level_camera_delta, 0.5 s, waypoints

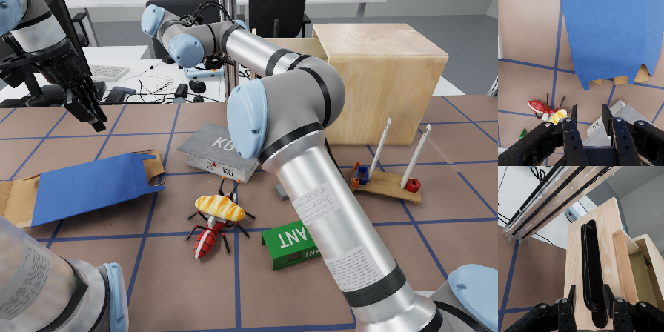R -51 365 986, 65 52 55, 63 -77 -1, 40. L -337 350 561, 20 98 5, -24 0 97, 36. Camera 644, 0 65 76, 100 1 0

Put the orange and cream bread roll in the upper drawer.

R487472360483476516536 L500500500500500500501
